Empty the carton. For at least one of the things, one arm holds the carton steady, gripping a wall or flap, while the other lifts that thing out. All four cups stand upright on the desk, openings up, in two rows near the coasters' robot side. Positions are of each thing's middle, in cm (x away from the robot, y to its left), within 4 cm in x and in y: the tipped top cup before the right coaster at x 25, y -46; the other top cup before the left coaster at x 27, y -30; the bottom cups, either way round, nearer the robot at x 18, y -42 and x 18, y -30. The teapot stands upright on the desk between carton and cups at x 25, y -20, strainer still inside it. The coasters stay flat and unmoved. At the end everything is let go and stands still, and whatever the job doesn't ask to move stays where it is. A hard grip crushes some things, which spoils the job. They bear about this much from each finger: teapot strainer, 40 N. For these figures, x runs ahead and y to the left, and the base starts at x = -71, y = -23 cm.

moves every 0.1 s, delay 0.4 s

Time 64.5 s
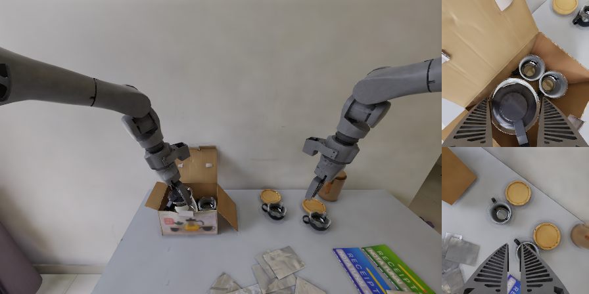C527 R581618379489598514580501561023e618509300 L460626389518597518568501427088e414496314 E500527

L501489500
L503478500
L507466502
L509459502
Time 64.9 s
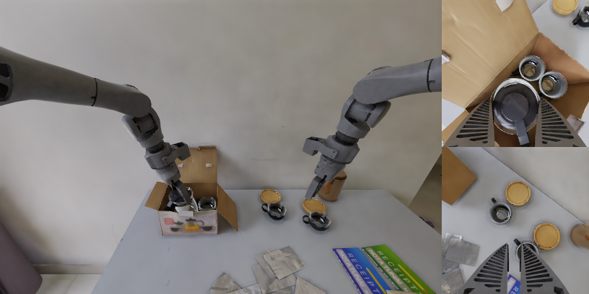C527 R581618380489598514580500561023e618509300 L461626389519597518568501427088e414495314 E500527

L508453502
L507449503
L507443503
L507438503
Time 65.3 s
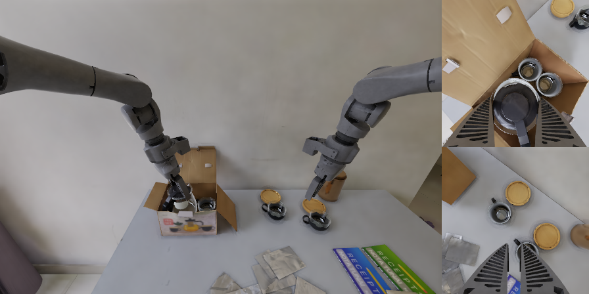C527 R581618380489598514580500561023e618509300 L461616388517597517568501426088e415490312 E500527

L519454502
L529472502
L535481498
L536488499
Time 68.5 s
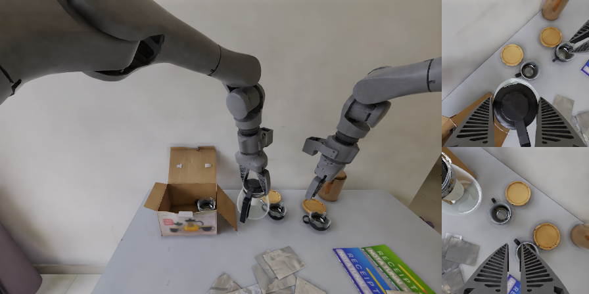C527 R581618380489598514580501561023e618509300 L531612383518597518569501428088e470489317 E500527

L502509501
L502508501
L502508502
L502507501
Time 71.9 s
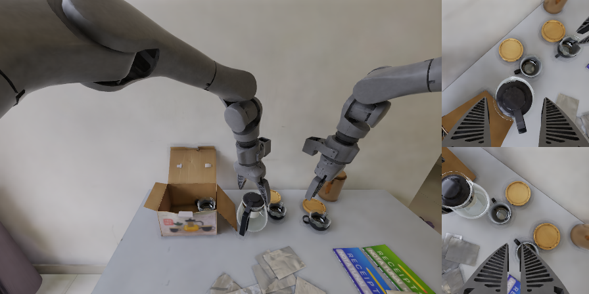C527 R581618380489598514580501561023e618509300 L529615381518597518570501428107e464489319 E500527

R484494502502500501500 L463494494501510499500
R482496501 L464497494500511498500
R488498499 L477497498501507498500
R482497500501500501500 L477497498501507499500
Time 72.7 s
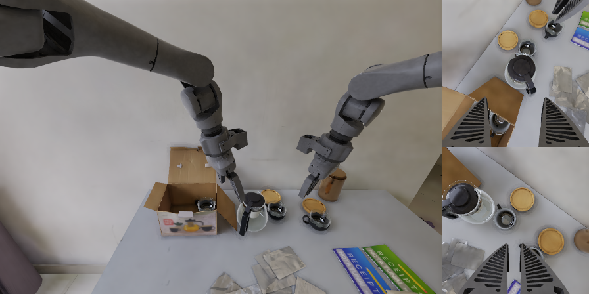C527 R573616380487598516580501560023e616506301 L507608375524596513548500412107e436482315 E500527

R469495500502501501500 L470500494500510499500
R464494501503500501500 L464499494501511499500
R478497501 L478497498501507499500
R478498500501500501500 L478496498501507498500
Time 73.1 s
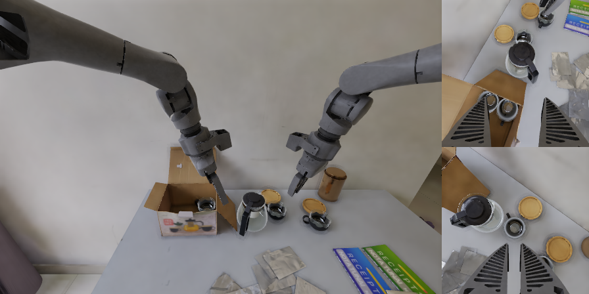C527 R563613380486597518580500559023e614505303 L495608373528596510536500407107e424483312 E500527

R470497500 L469498496501510498500e471508486
R464497501501500501500 L465497494501511498500e468510483
R477499501e492502508 L478499496500507498500
R478500500e491503508 L478500497501506499500
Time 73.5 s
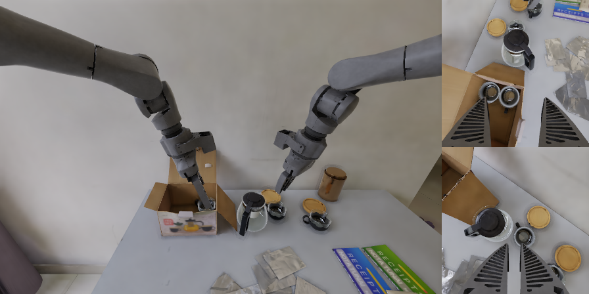C527 R551611381485596521581500559023e610503306 L483608371530595507523500403107e414484307 E500527

R472503498500501500500 L469502497501508499500
R466501499 L466501496501510498500
R477501500 L478499500501506499500
R477501501 L479503501501503499500
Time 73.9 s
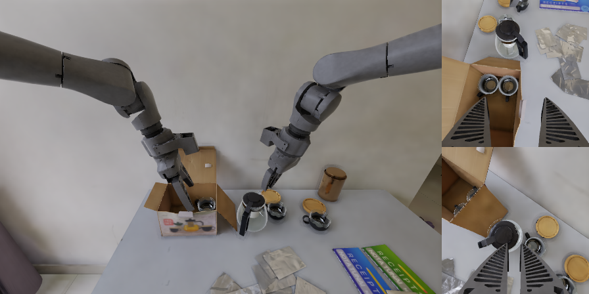C527 R539609381483596522581500559023e606502310 L471608368532595503511500401107e405487302 E500527

R470501501 L472509500501504500500e484513491
R464501501501500500500e479503513 L468511499501504499500
R478503501e487504509 L480508498
R479505499 L486506499
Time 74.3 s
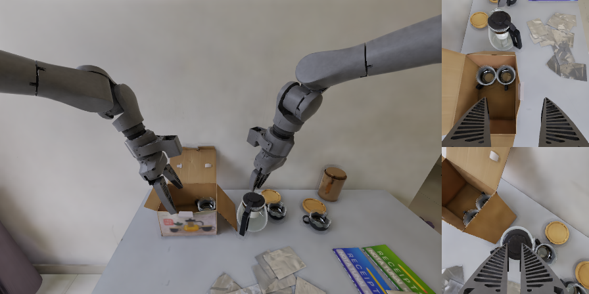C527 R528609381483596523581500559023e599502314 L461610367533594500501500400107e399490298 E500527

R471503500 L487507500
R464502501 L485509501
R478503501 L490506500
R478504501 L495503500
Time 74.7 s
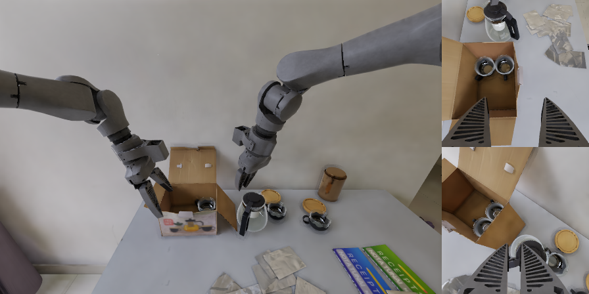C527 R516609382483596524581500559023e592502318 L452612366534594500498501400107e395494296 E500527

R470503501 L497502500
R464503501e472510511 L497502500
R478504501e482510507 L497502500
R484511499 L497502500e504495502
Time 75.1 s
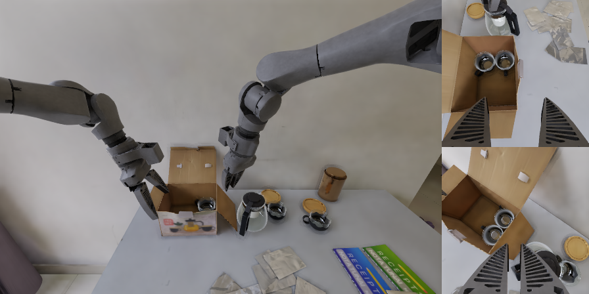C527 R504609382483596524581500559023e583502322 L449614367535594500498501400107e393495295 E500527

R483513501 L498501499e504495502
R481512501 L502495503
R484509501 L502498501
R487508501
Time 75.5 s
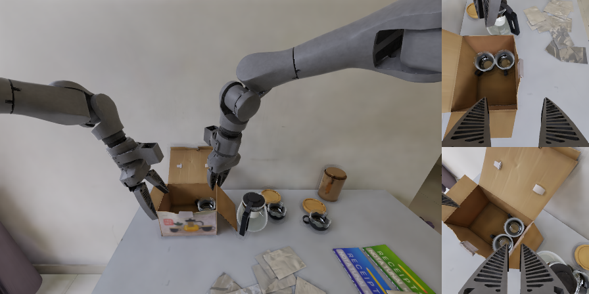C527 R493609383482595524581500559023e575505325 L448615366534594500498500400107e394495295 E500527

R492506501
R495506501
R497507502
R498508502
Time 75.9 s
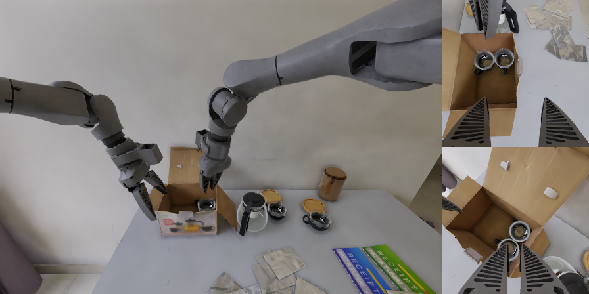C527 R486613383483596524580500559023e569508327 L448615366534594500498501400107e394494295 E500527

R498507502
R499506502
R499506502
R499507503 Le504496502
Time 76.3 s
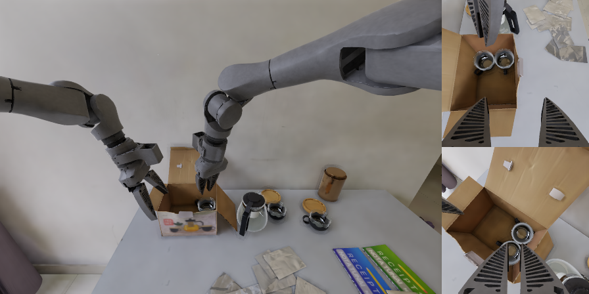C527 R484615384483596523581500559023e566509327 L448615366534594500498501400107e394494295 E500527

R500506503 Le504496502
R501504502 L500498502
R501503501
R502503501
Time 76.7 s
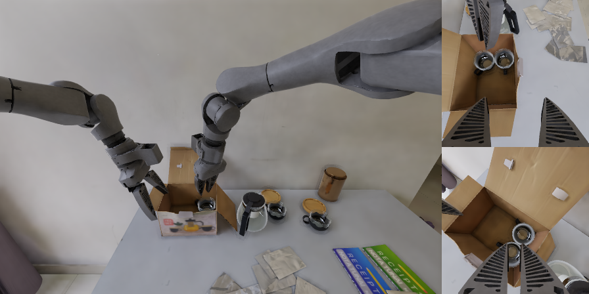C527 R483616384483596524581500559023e565510328 L448615366534594500498500400107e395493295 E500527

R502503501
R502502501
R501501500
hold
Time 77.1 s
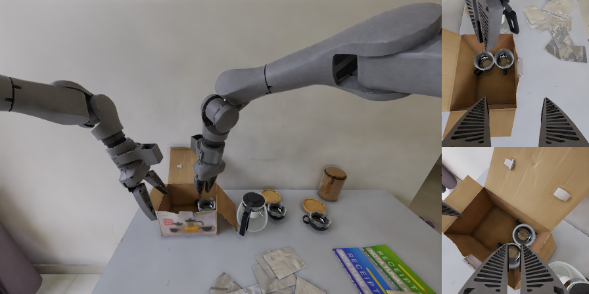C527 R483617384483596524581500559023e565511328 L448615366534594500497501400107e395493296 E500527

hold
hold
R498510501 L502507499500500500460
R495520503500499500500 L504514499500500500460
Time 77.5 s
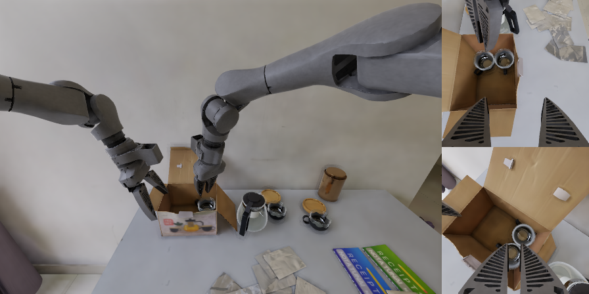C527 R483617385483596524581500559023e564512328 L448615366534594500497501400107e395493296 E500527

R493530504 L505519496499500500460
R492534504499499500500 L506519495499500500467
R493529503 L506515495499500500478
R495525502 L504512496
R496522503e495521501 L503509497
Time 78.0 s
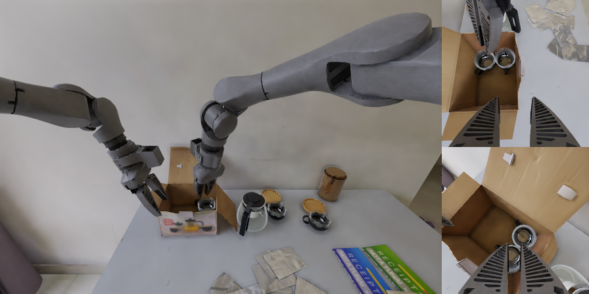C527 R481624386483596524580499560023e562515328 L449619367534594501498502400052e396494297 E500527

R496519503e496520500 L503507498
R496515500 L503506498
R497512500 L503505498
R497506499 L502503499
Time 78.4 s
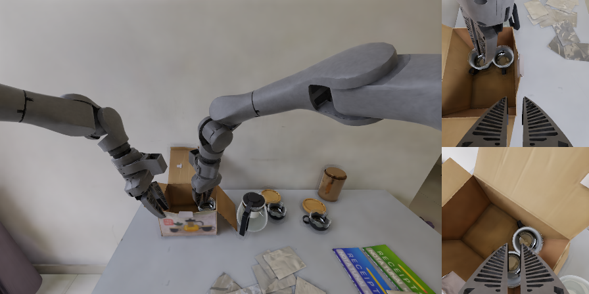C527 R480634388483596524580499560023e558523329 L450624366534594500498501400029e396495299 E500527

R498505499 L502501499
R498506501
R498507501
R499506500
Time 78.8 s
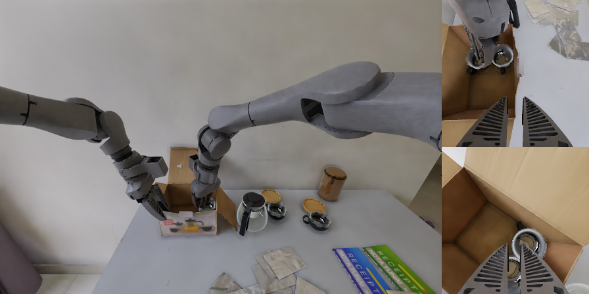C527 R478639389483596523580500560023e557528329 L451626365534594500498501400029e397496300 E500527

R500506500
R500506501
R500505501
R500503500
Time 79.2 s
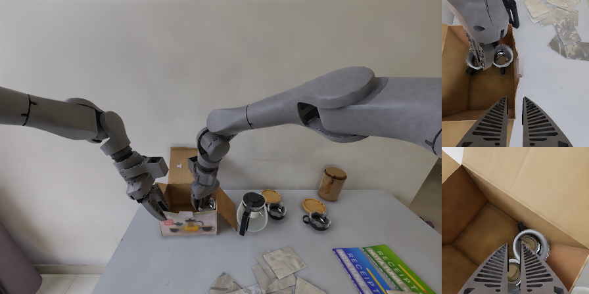C527 R478641389483596523580500560023e555530329 L451626365534594500498501400029e397496300 E500527

hold
hold
hold
R500500500500499500477 L500500500500499500471
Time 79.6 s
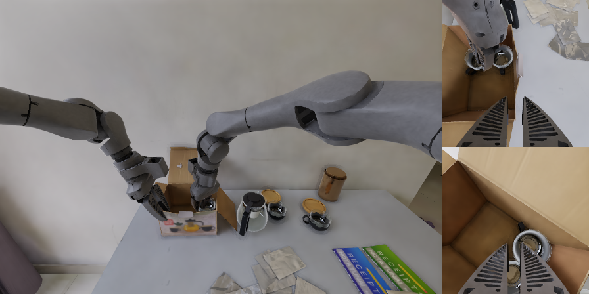C527 R477642390483596523580500560023e555531329 L451626365534594500498501400029e397496300 E500527

R500500500500499500477 L500500500500499500471
L499500500500500501491
hold
hold
hold
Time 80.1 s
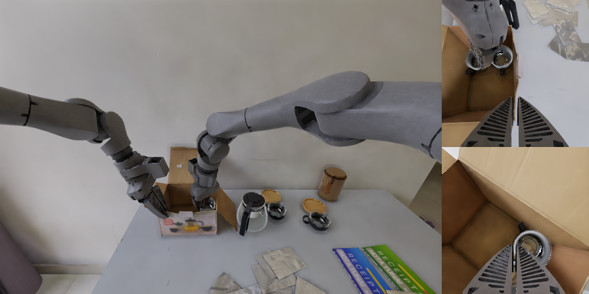C527 R477643390482596523580500561004e555531329 L452626365534594500498501400006e397496300 E500527

R497489499
R495477499
R493466500
R494461501
R495461501
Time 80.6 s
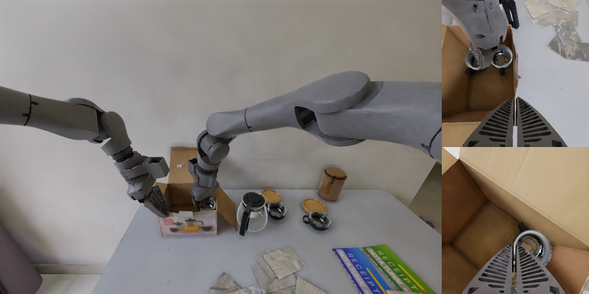C527 R478642390483596523579500561004e555530329 L452626365534594500498501400002e397496300 E500527

R497461502e503485500
R497460502e503486500
R499462501
R498474502
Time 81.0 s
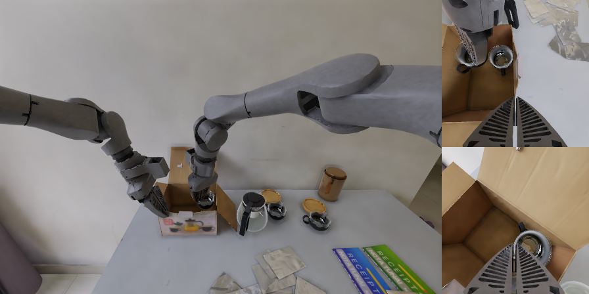C527 R476629389483596523579500561004e554524329 L452626365533594500498500400002e397496300 E500527

R506475500501502501497
R515471495501504501497
R516467497501505501497
R523478497501506501497e530488498
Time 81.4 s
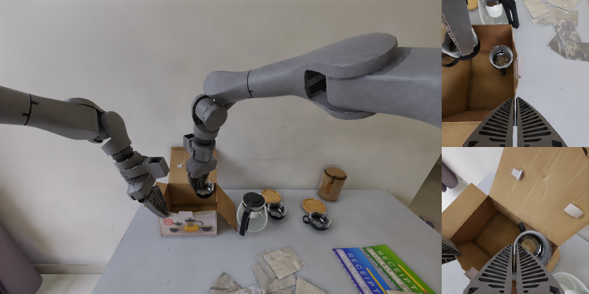C527 R476616389483596523579500561004e556517328 L451626365533594500498500400002e397496300 E500527

R530489495501506501497e538492497
R533496491500507501497
R521496496500505501497
R521496496501505501497
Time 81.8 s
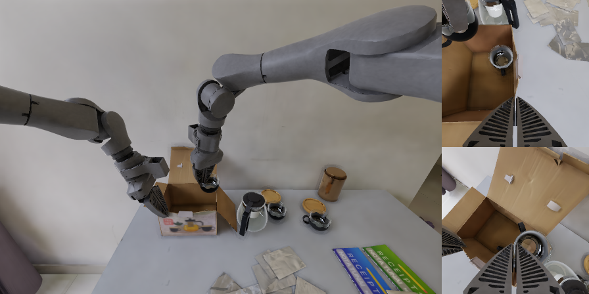C527 R482608387484596524582499557004e562512328 L451626365533594500498501400002e397496300 E500527

R529498493501507501497
R535498492500508501497
R521496496500505501497
R521497496500505500497e518487490
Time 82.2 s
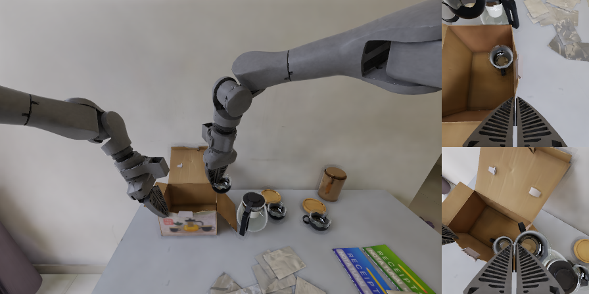C527 R494606383486596525587500550004e577509326 L451626365533594500498501400002e397496300 E500527

R529498493500506500497e523485486
R532495493501507501497
R519495496501505502497
R521497495501505501497
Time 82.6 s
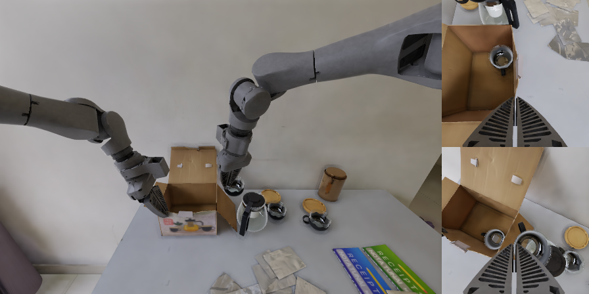C527 R506607380489596525590499543004e587506322 L451626365533594500498501400002e397496300 E500527

R529498493501506500497e522490484
R534498492500507500497e524489480
R518494497501505501497
R519495496501505502497
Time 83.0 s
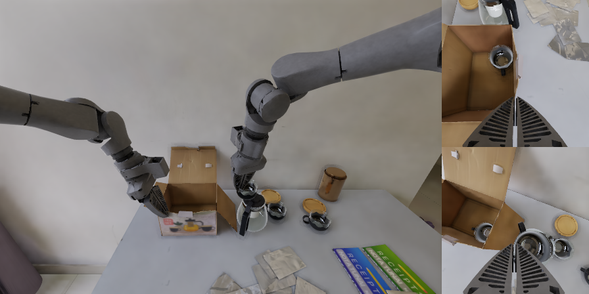C527 R517607377490596527593500536004e596503317 L451626365533594500498501400002e397496300 E500527

R529498493501507501497
R535498493501508500497e522493478
R520496497501505500497e511489485
R518493499501504501497
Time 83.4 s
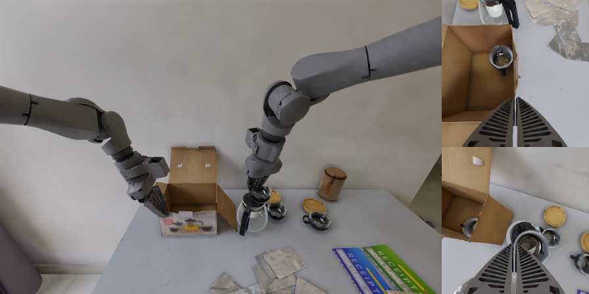C527 R528607373492596527596500529004e604501311 L451626365533594500498501400002e397496300 E500527

R526497494501506501497
R533498492501507501497
R520496497501504501497e511494483
R520500497501504501497e509493484
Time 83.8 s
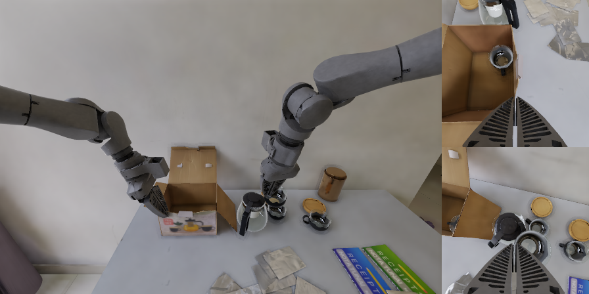C527 R539608371494596528598500521004e611499304 L451626365533594500498501400002e397496300 E500527

R526502496502506500497
R531504494501507500497
R519501498501504501497
R516507498501504501497
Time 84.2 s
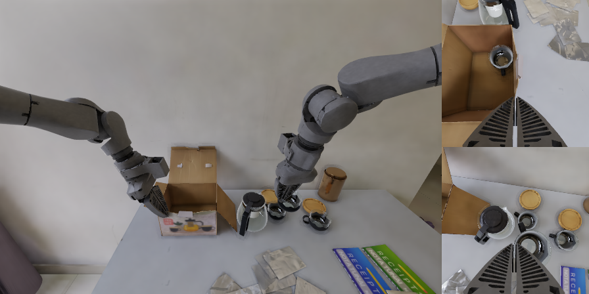C527 R551609367496596527599500514004e618500296 L451626365533594500498501400002e397496300 E500527

R521517495501505500497e508504486
R525521494501506500497e509506485
R513508500502503501497
R506514501501502501497
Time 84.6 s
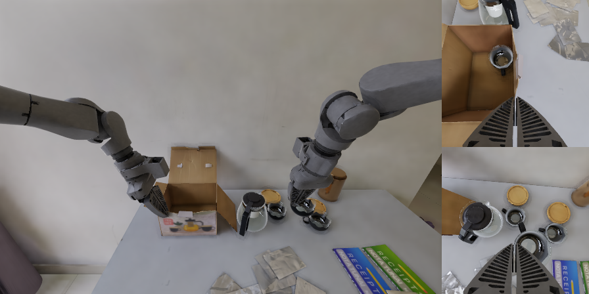C527 R561612364498596528600500507004e623502289 L451626365533594500498501400002e397496300 E500527

R508526500
R511534496500503500497
R506521497
R501519498e503516500
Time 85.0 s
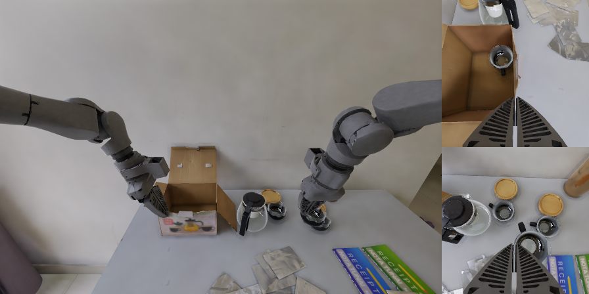C527 R568619363500596529600500502004e626506285 L451626365533594500498501400002e397496300 E500527

R500522501e502518502
R500523499
R500518500
R499513502
